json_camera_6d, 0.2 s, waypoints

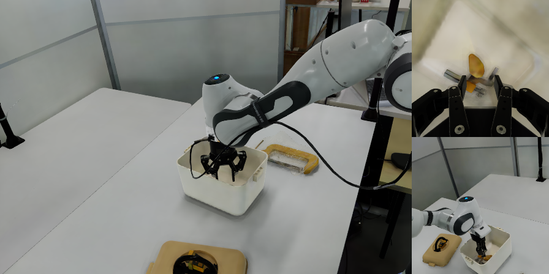R 61 131 1092, 9 82 57, 99 -10 -1, 48. Camera 787, -7 -83 -55
{"arm": {"position": [0.061, 0.131, 1.092], "rotation": [-0.052, -0.566, 0.823, 0.995, -0.104, -0.008], "gripper": 0.048}}

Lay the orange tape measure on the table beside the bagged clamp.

{"arm": {"position": [0.055, 0.136, 1.099], "rotation": [-0.079, -0.546, 0.834, 0.994, -0.106, 0.024], "gripper": 0.048}}
